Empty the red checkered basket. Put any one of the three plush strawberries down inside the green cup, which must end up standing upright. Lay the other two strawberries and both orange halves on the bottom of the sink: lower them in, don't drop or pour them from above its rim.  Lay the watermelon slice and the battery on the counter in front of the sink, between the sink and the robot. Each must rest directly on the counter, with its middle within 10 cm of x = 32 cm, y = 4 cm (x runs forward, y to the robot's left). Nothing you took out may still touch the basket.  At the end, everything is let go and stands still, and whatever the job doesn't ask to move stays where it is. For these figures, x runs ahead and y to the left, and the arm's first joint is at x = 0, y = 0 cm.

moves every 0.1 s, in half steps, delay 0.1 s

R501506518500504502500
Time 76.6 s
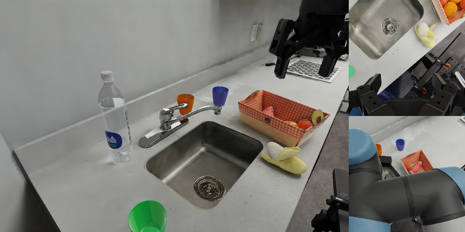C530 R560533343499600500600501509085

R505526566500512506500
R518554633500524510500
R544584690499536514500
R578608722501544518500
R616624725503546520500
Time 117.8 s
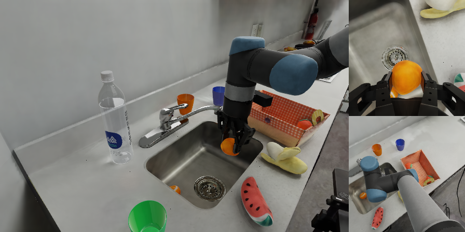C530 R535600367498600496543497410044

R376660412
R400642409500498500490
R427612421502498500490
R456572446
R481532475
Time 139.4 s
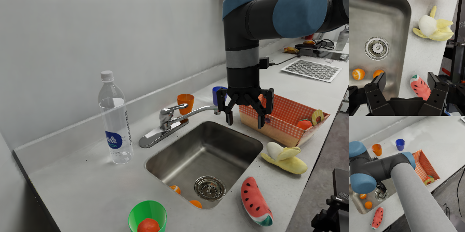C530 R544573362516598486582479446069

R502504498
hold
R521504531498504496500
R573508609491518482500
R655516701482536465500
R627514660483530471500
R677522670479534467500
R723532668471534467500
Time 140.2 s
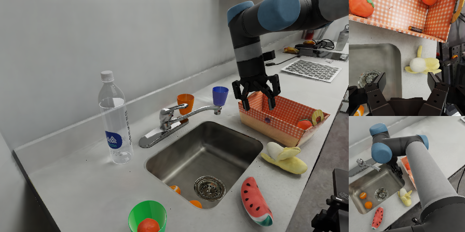C530 R564575388528593475567463436069

R700530647477530471500
R678530600477524479500
R624522558485516487500
R606518553486514489500
R528508511
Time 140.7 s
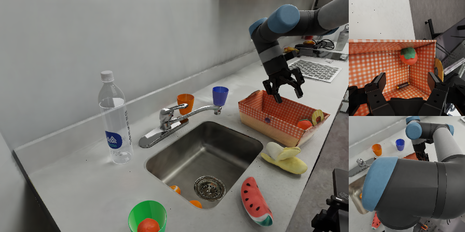C530 R606581415537580452544439433069

R500504502
R500504500
R500504500
R500504500
hold
hold
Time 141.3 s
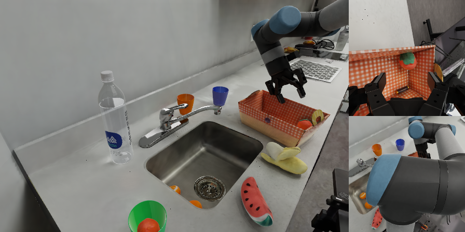C530 R608582416538579451543439434069

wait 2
R504510494498498502500
R511518488496494504500
R515526483494492504500
R515526483496492504500
R515524483496492504500
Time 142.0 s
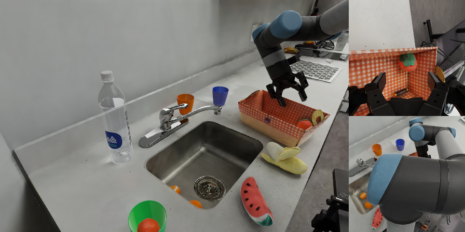C530 R609585414538578451546438437069

R515524483496492506500
R515522483494492506500
R515522483494494504500
R515520483496496502500
R515522483
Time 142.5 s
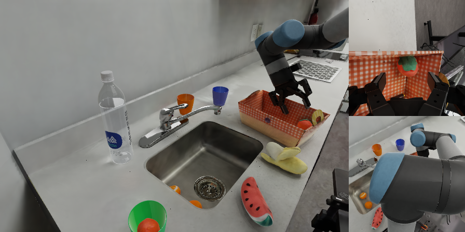C530 R612591411538577449552437442069

R515524483
R515524483
R515524483
R515522481
R515522483
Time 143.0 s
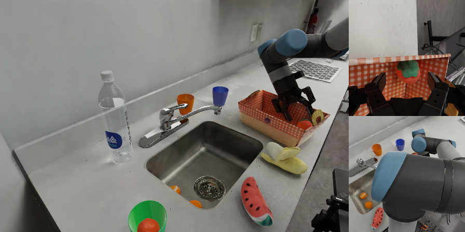C530 R615597407538577449552437443069

R515522483
R511516486
R508510490
R506506492
R506506494
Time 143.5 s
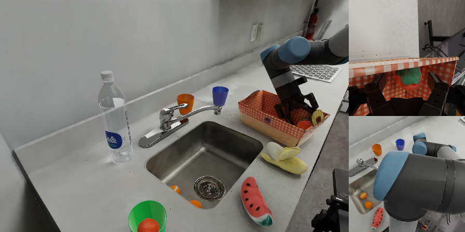C530 R617601404538577449552437442069

R506506492
R506506494
R504504494500500500460
R502500496500500500460
R502498498500500500460
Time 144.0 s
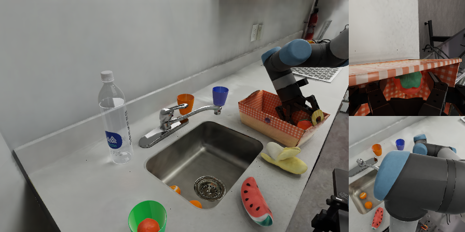C530 R618603403538577449552437442059

R502498498500500500460
R502498498500500500462
R502498498500500500462
R500498498500500500462
hold
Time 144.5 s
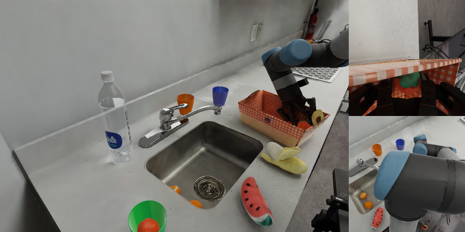C530 R618603403538577449552437443038

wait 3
R496490506
R491480512
R487472517
R487472519
R485472519
R485472519
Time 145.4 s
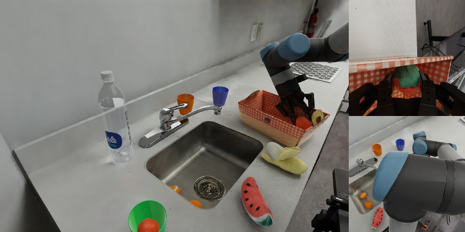C530 R617598405538577449552436443038

R485472519
R485472519
R487472517
R487470515
R489468516
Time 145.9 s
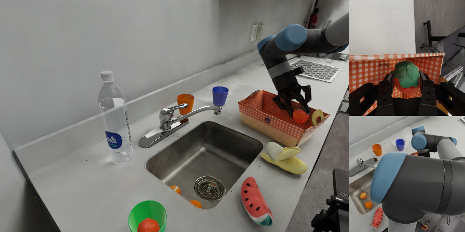C530 R614592409538577449552436443038

R487468515
R489470514
R489470512
R491468512
R489466512
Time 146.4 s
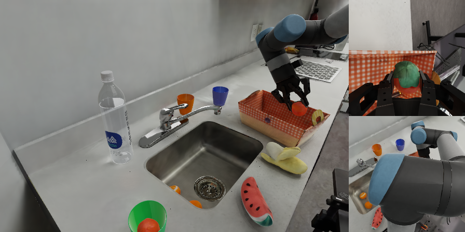C530 R612586411538577449552436443038

R491466512
R492466510
R492464510
R492468510
R494480508
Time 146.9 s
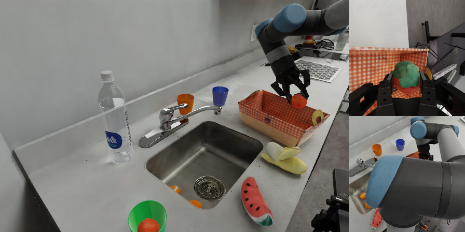C530 R611579413538577449552436443038

R496492504
R496498502
R496498502
R496498502
R498498502
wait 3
R480498497504498502490
R431494483514494503490
R362490458526486507490
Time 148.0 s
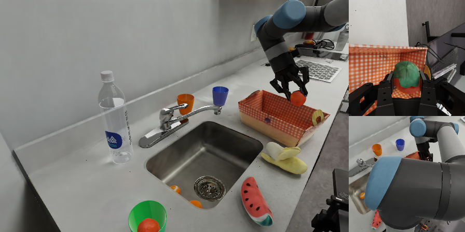C530 R610577413538577449552437442038

R299486423536480512490
R261484383541476520490
R247482343543474526490
R254484309541470534490
R350490367525480523490
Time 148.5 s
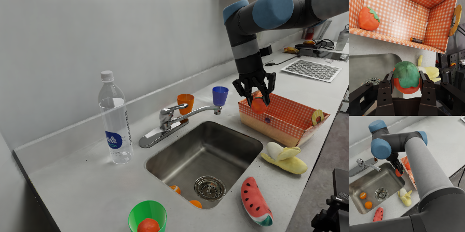C530 R561573390532593482569464437038

R372492358521480527490
R383492343519480529490
R361490294520472537490
R405492330515478531490
R449496390507486520490
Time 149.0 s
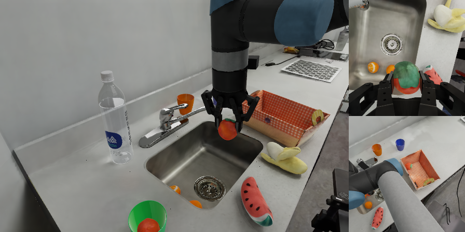C530 R529571352509600503585494448038

R480500449504494508490
R497504488
R502504498
R502506500
R502506498
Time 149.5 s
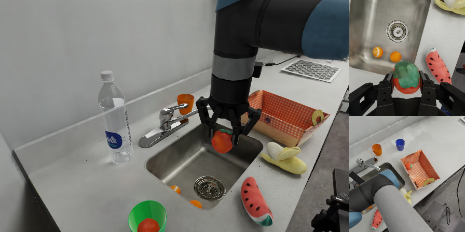C530 R524570342503600506588501452038

R502506500
R502504500
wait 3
R496510506
R481530525
R460562554502498502490
R442596580
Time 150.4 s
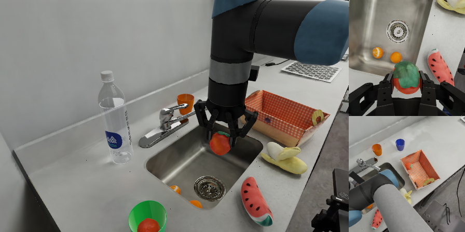C530 R523574345503600506588500452038

R434626593504496504490
R434650597504496504490
R442666596506496506490
R452674586504498504490
R465668571504498504490
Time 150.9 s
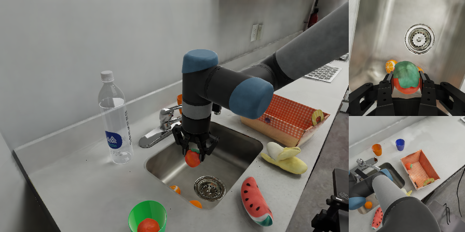C530 R509605365500600509589505454038

R476652553504498504490
R486620537
R493578524
R495534512
R498508504
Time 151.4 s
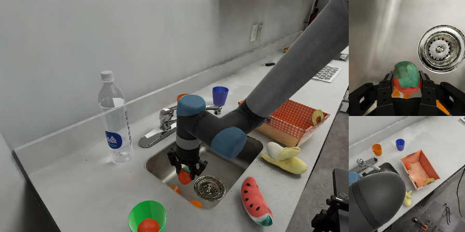C530 R505633374498599511589507455038

hold
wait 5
R500510502
R500522502
R500532502
R500530500
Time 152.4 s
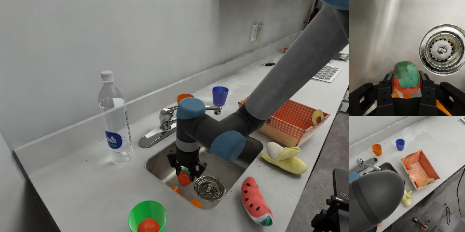C530 R505636375497599511589507455038

R500526500
R500520500
R500516500
R500510500500498500521
R500504500500498500521
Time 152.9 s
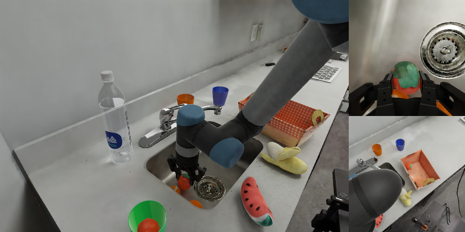C530 R505640375497599511589508455038

R500502500500500500521
R500502498500500500513
hold
hold
hold
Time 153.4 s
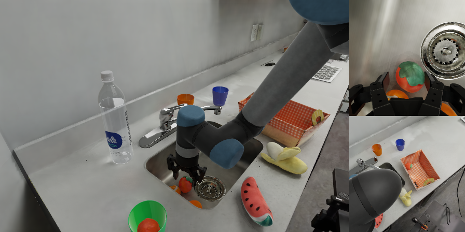C530 R505640375497599511589508456059

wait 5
R502488498
R502476496
R500466496
R498464498
R498462498
R500462498
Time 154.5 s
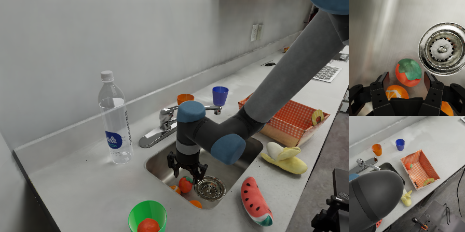C530 R505636374497599511589507456059

R500472500
R498484502
R498490502
R498492502
R498492504
R498492504
R498494502
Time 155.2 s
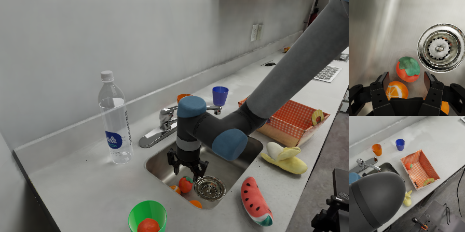C530 R505633373497599511589507456059

R498496502
hold
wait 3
R502488500500502500500
R506456496500506502500
R515414489502510506500
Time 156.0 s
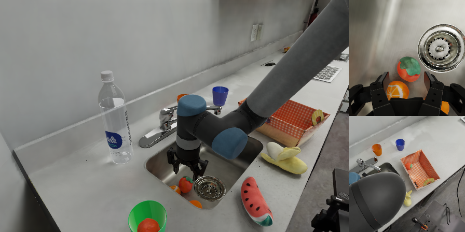C530 R505631373497599511589508455059

R523376477502514510500
R536354466501516512500
R544344454499518514500
R553348442499520516500
R557360434499520516500
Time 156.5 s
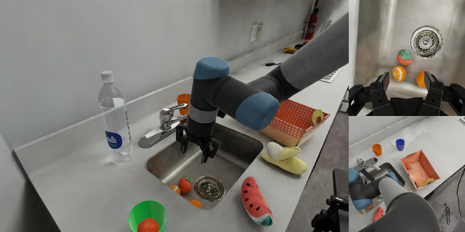C530 R512602367490599513583515446059

R559380433499518514500
R553404436500516510500
R542432448500512508500
R528460465500508506500
R515484485
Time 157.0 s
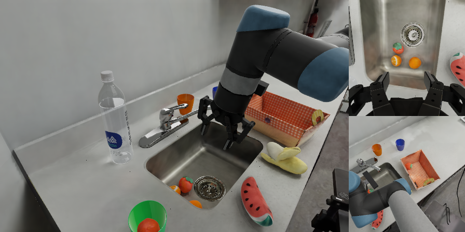C530 R522579354483597515574522437059

R504500494
R502504498
R502504498
R502504500
R500504500
R500504500
hold
R504504506498502500500
R515506527496508504500
R532508553494516508500
R552510582491524514500
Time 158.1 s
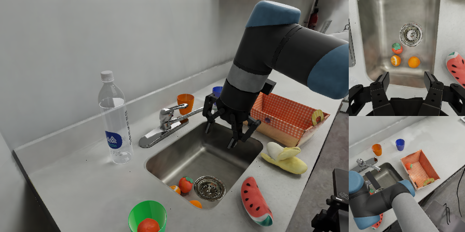C530 R526577355481597514571524433059

R571510605491530520500
R593510620491534524500
R610508629493538528500
R628506630495542530500
R643502626499544530500
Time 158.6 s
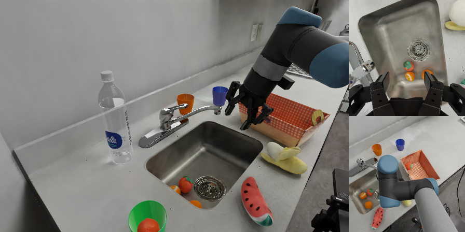C530 R545578379468594514547529416059

R655498617503544530500
R660494603505542528500
R658492587509540526500
R647490571509534522500
R628492552511530519500
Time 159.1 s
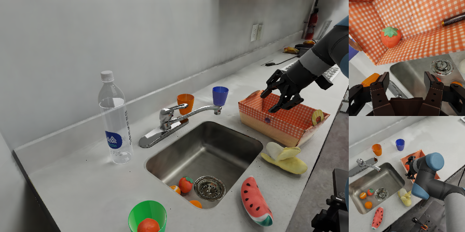C530 R579577404455584530509538408059

R598492536507522514500
R563496521506514508500
R528498509502506504500
R508500502
hold
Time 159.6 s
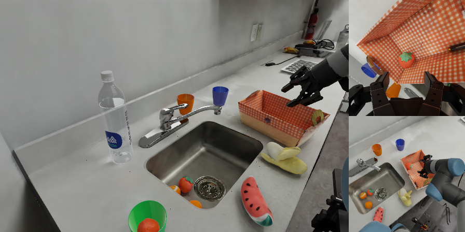C530 R596576410453578541494543410059

hold
hold
R494510504502498494500
R486518509502494490500
R479524511503492486500
R477524511503492486500
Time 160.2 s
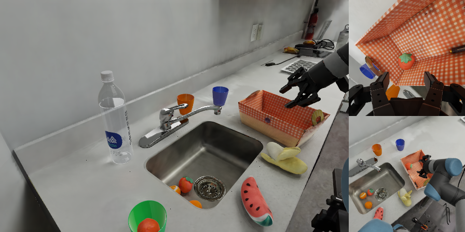C530 R595578411455580541497544410059

R477524511505494486500
R479520511505494488500
R481522511503494488500
R479522511503494486500
R479524511503494484500
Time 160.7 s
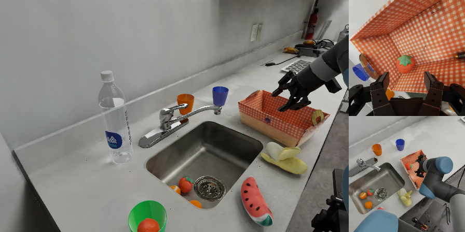C530 R590582413461583541506546412059

R477522511505494486500
R479522513505494486500
R479520513503494488500
R481522513503494488500
R483524513502494490500
